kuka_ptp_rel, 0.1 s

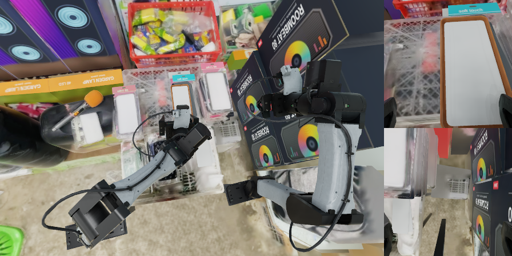R joints -13 78 97 -84 -6 -12, 272 -355 302, 43 1 -90, 1 -100 0, 98. L joints -61 115 80 -16 -45 -38, 337 -61 122, 83 -5 -55, -10 -99 -5, 98. Camera 97 23 879, 24 -17 -96, -23 -97 11

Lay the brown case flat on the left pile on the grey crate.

L: PTP_REL {A1 0.01, A2 0.01, A3 -0.04, A4 0.15, A5 -0.02, A6 -0.04}
